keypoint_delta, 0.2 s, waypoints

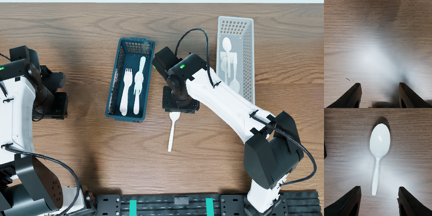R 49 791 273, -4 100 -1, 100 4 -5, 38. L -301 755 242, 2 100 -2, 100 -2 -3, 39. Camera 909, 0 95 33, 100 0 0

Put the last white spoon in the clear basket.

R491528486506502502515497496 L476497503497500499497499506
